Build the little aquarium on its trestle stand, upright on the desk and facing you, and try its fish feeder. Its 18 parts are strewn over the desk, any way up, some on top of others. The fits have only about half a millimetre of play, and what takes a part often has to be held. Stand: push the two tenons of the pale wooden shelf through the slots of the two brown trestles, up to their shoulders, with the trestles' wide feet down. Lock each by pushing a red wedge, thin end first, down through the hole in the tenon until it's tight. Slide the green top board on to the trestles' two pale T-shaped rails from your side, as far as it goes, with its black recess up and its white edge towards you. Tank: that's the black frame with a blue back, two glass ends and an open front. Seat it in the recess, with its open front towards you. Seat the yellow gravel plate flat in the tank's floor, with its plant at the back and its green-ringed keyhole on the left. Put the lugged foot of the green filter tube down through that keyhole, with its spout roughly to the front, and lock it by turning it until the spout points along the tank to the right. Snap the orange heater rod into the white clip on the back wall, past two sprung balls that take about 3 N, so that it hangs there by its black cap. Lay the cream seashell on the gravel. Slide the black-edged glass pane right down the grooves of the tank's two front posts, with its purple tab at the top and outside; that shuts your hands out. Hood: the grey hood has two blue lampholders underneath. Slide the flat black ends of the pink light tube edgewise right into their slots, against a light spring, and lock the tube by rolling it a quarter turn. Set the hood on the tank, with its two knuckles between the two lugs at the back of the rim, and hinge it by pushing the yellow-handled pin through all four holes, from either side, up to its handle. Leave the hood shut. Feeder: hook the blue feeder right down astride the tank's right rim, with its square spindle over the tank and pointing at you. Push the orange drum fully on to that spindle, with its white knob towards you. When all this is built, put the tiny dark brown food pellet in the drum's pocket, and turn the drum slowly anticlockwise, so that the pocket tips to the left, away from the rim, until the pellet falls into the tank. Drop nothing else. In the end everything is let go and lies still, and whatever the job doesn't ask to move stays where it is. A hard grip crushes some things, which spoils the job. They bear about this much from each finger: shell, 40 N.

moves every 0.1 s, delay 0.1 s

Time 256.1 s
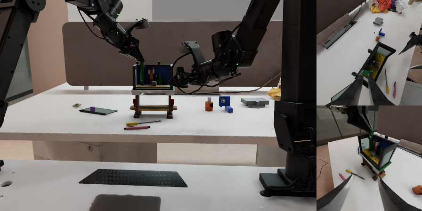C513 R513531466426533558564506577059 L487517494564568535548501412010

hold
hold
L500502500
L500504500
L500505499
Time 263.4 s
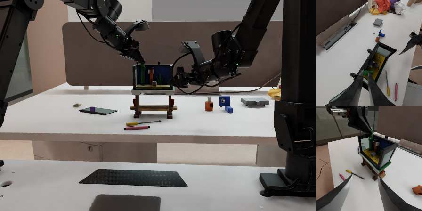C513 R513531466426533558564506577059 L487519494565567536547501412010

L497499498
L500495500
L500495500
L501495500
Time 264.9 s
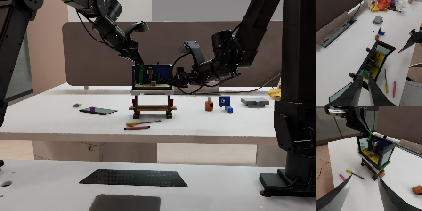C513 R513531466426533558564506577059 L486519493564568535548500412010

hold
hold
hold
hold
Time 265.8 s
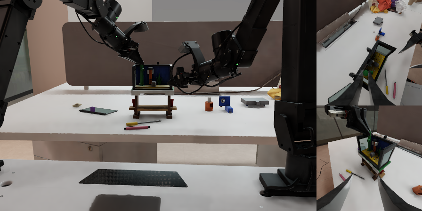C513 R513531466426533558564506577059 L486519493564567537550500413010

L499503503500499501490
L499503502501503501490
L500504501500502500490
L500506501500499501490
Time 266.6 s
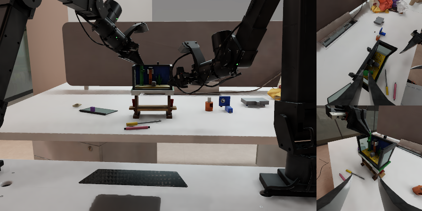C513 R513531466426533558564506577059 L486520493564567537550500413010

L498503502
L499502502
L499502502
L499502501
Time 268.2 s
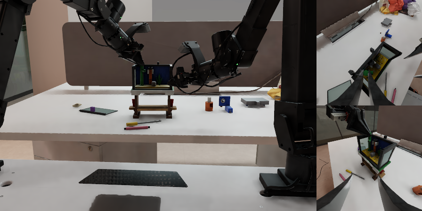C513 R513531466426533558564506577059 L486520493555567549565502424010

L499501500499479499490
L498501500498479499490
L498502500498479499490
L498502499498480498490
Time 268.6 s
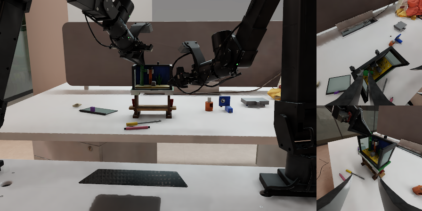C513 R513531466426533558564506577059 L486520494538567563584503446010

L498502499499480498490
L499502499499480499490
L499502499498479499490
L498502499498479499490
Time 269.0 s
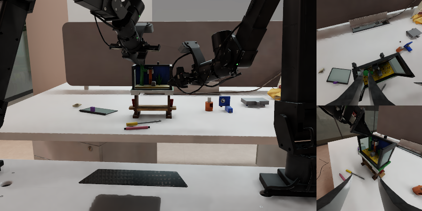C513 R513531466426533558564506577059 L486520494520567572595504469010

L498502498498480498490
L498502498498480498490
L498502498498480499490
L498502497498487499490
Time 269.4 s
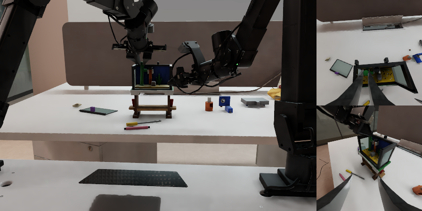C513 R513531466426533558564506577059 L485520494504567574600504491010

L498502497499494499490
L498502498
L499502498
L499502498
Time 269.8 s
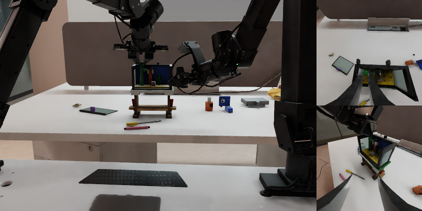C513 R513531466426533558564506577059 L485520494498566575600503500010

L499502498
L499502498
L500502498
L500502498
L500502498
L500502498
L500502498
L500502498
L500501499
L500500500500500500490
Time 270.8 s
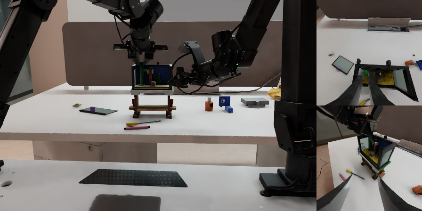C513 R513531466426533558564506577059 L485520494498567575600503500010

L500500500500500500514
L500500500500500500513
L501500500501500500510
L504494504503500498500
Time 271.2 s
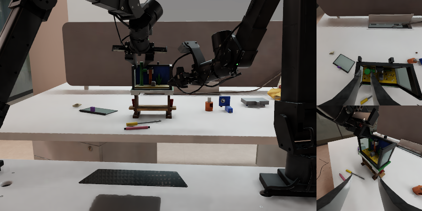C513 R513531466426533558564506577059 L484522493497569573600505500021

L503493505503500498500
L503494504503500498500
L504488497503501498500
L504483489503502499500
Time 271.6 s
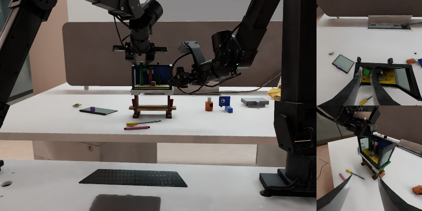C513 R513531466426533558564506577059 L484521493498568574600503500021

L498476484501503500500
L494471482499504500500
L473467494495507502500
L457462506491511502500
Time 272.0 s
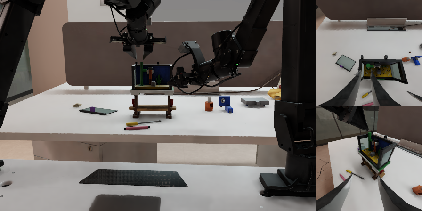C513 R513531466426533558564506577059 L482511488502569573600503494021

L440470518489517501500
L436483519487523501500
L437495518490528498509
L439499518494530495509
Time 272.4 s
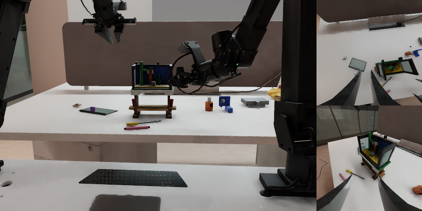C513 R513531466426533558564506577059 L456502497517577561596500473025

L441505519501531493511
L443507520507531491507
L448520521512529490500
L451529521516527490500
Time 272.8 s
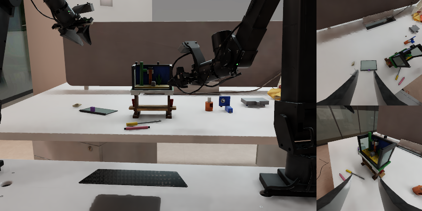C513 R513531466426533558564506577059 L431506506544572554583492444035

L461542518517521491500
L470551516517517492500
L481558513514512495500
L487561511511509496500
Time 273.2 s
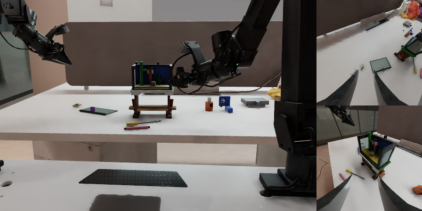C513 R513531466426533558564506577059 L415527511560558555570494429035

L491557510509506497500
L495553509508505497500
L498543509507505497500
L501537509506505498500
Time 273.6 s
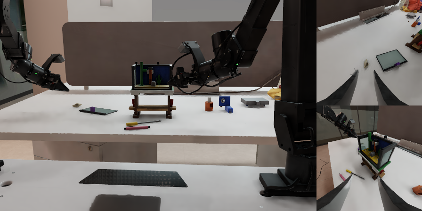C513 R513531466426533558564506577059 L412550514563554556567498426035

L506525509504505498500
L509516508503505498500
L510505507503505497500
L511500505503504497500
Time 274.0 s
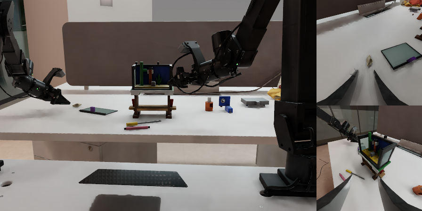C513 R513531466426533558564506577059 L413559517565552555565500424035

L510498503502503498500
L508498502501503498500
L506498501501502498500
L505499499500502498500
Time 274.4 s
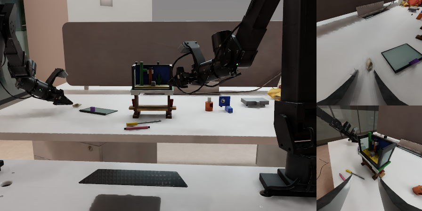C513 R513531466426533558564506577059 L414559519566551555564501423035

L505499499500502498500
L504499499500502498500
L504499498500502498500
L504498498
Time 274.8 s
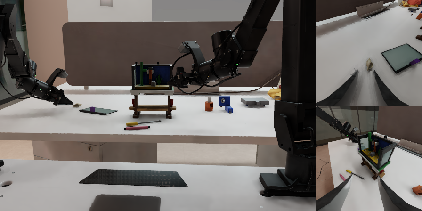C513 R513531466426533558564506577059 L415559519567551555563501422035

L503499499
L502500499
hold
hold
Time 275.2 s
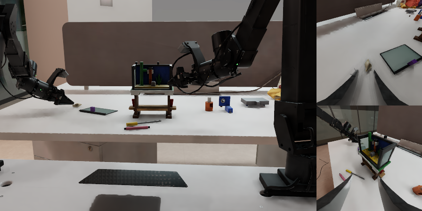C513 R513531466426533558564506577059 L415558518568550554562500422035

hold
L503503501
L507505502499498500500
L509507504
L507506506
L503504507
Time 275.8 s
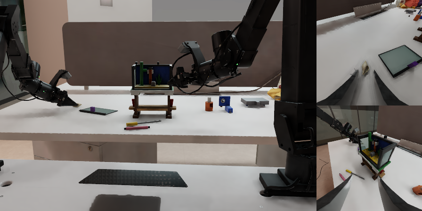C513 R513531466426533558564506577059 L419560519568550553562499421035

L502504507
L502503508
L502503508
L502502506
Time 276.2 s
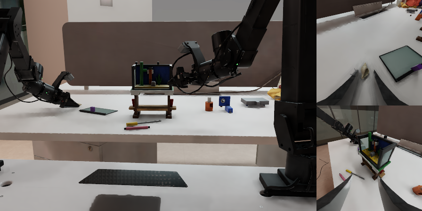C513 R513531466426533558564506577059 L420562520568550553562499422035

L500501505
L498500505
L498500504501499501494
L498500504501499501494
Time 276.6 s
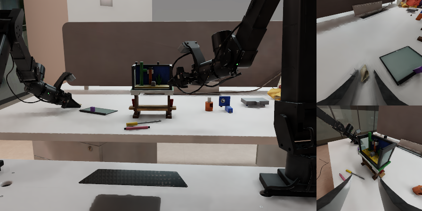C513 R513531466426533558564506577059 L421562521568550553562499422034

L498500503501499501488
L498499503501499501488
L498499502501499501488
L499500502500499500488
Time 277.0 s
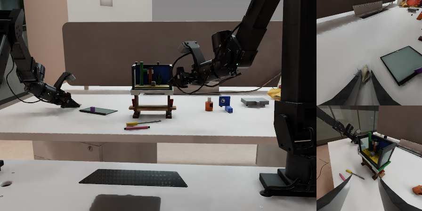C513 R513531466426533558564506577059 L421562521567550554563500422020

L499500501500499500489
L500500500500500500494
L500500500500500500494
L500500500500500500494
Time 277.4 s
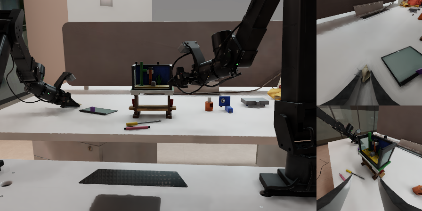C513 R513531466426533558564506577059 L420562522567550555563500422019

L500500500500500500504
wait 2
R508496496499503499500 L500493500
R516493491498505497500 L499487501
R529487485496509495500 L499481501
R537486480494512493500 L500476500
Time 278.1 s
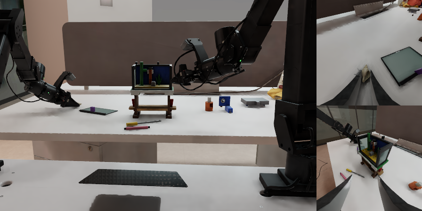C513 R518527463430536562568506573059 L420560522567551554563499422019

R543484476493515491500 L503473497500499501500
R546485474491516490500 L506471494498498501500
R544487476491515491500 L517469484495494503500
R539489478491513492500 L526469476492491505500
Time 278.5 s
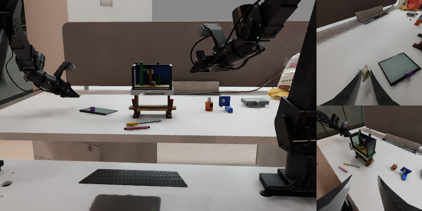C513 R534519454447547571581503558059 L422550519564553555566500424019

R531492482493510493500 L533471471491488506500
R525494485494509495500 L534475469491486506500
R517496490496506496500 L533481467492485506500
R511497493497504497500 L533482466493485506500
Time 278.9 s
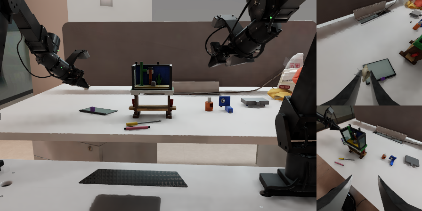C513 R544515449459555573587501549059 L436540507551564557576498435019

R508497495498503498500 L534483466495485505500
R508497496499503498500 L534484466497485505500
R506498498 L534487466499485504500
R503499500 L533487467501485503500
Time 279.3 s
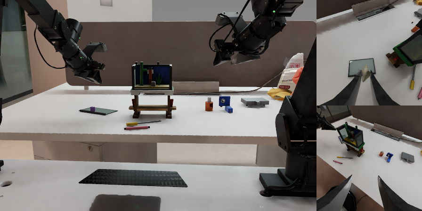C513 R546514447462557573589501546059 L451535493537570561585502447019

L534486468503485502500
L535485469505485500500
L536486470507485498500
L536487472508485497500
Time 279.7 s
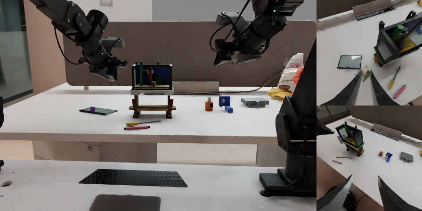C513 R546514447462557573589500546059 L466530480526568569591506460019

L538488477510484495500
L539489481511483493500
L534495495511481492500
L529501507511481492500
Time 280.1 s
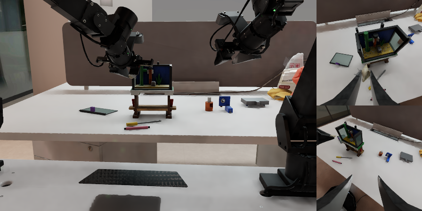C513 R546514447462557573589500546059 L481528472518559579596505474019

L517503518509484494500
L508503522506487496500
L502502521504492498500
L499503518502494499500
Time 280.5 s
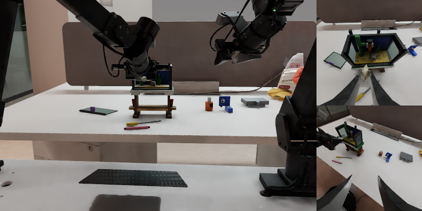C513 R546514447462557573589500546059 L489531477508551585600500490019

L497503516502495499500
L497503515502495500500
L497502513502496500500
L497500511501497500500
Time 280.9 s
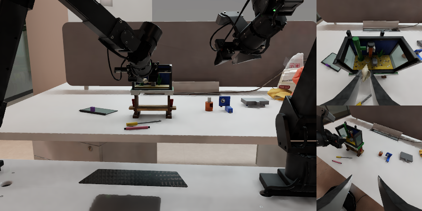C513 R546514447462557573589500546059 L489533482505551586600500494019

L498499508501497500500
L498500507
L497501505
L497500504
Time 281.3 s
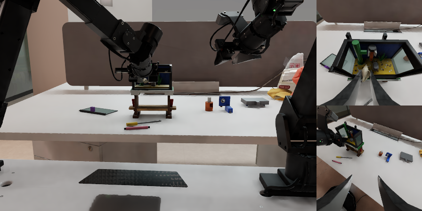C513 R546514447462557573589500546059 L488533485504551586600500495019

L498499503
L498500501
L498499501
L497499502
L497499501
hold
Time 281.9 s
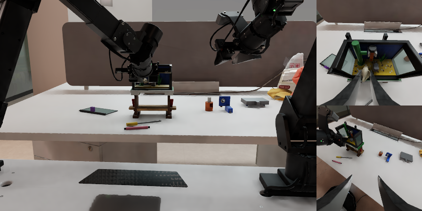C513 R546514447462557573589500546059 L488533485504550586600500496019

hold
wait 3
L500501503
L499503507
L500503509
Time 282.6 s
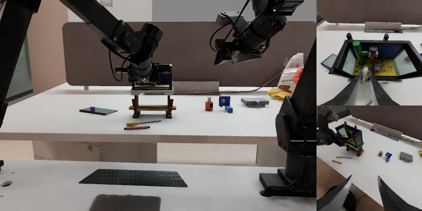C513 R546514447463557573589500546059 L488534486502550586600500497019

L501502509
L504501508
L504501507
L504503504
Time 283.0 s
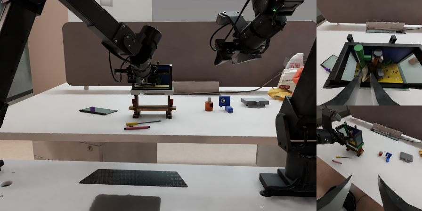C513 R546514447463557573589500546059 L487535489501550586600500498019

L504504502
L503503501
L503501501
L503501500
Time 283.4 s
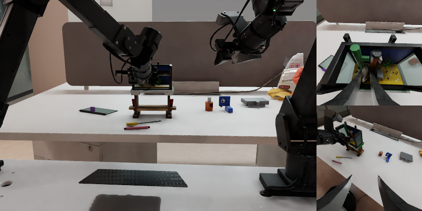C513 R546514447463557573589500546059 L487535490502550587600500498019

L502501500
L502501500
L503501500
L502501500
hold
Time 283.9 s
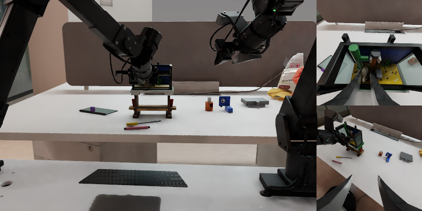C513 R546514447463557573589500546059 L488535490503550586600500497019

hold
hold
hold
L500500500500499500514
L500500499500500500507
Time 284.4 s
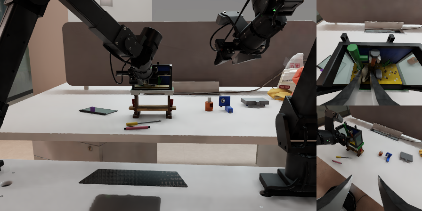C513 R546514447463557573589500546059 L488536490503550586600500497023

hold
hold
hold
hold
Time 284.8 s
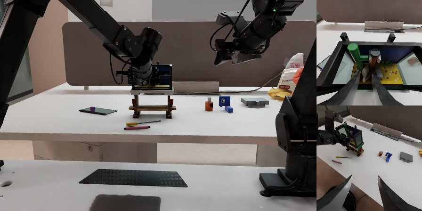C513 R546514447463557573589500546059 L488536490503550586600500497027

hold
L499496495
L499493491500501500500
L499490487500502500500
L501491484500503500500
L500491481500503501500
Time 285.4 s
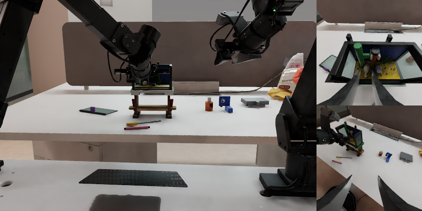C513 R546514447463557573589500546059 L487533486505550586600499495027

L500490480499504501500
L493486473498506503500
L487485467496509504500
L473491474491512509500
